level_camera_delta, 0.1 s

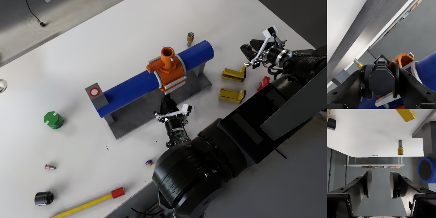R 304 686 520, -48 42 77, -85 0 -53, 35. L 14 789 349, -23 17 96, -71 -70 -5, 23. Camera 852, 0 93 37, 100 0 0

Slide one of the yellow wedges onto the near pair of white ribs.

R500500500500500500501 L499498500501500501486
